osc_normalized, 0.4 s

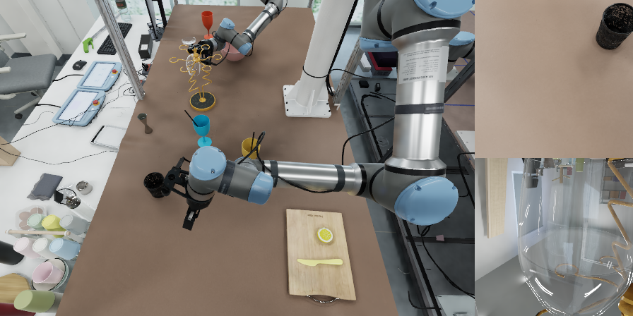R 654 -77 269, 44 83 35, -88 47 -1, 10. L 516 820 276, 23 0 -97, -25 -97 -6, 87. Camera 375 1109 1021, 1 -56 -83, -100 -3 1

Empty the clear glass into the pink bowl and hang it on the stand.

[0.015, 0.076, 0.004, 0.000, 0.000, 0.000, 1.00, 0.000, 0.000, 0.000, 0.000, 0.000, 0.000, -1.00]
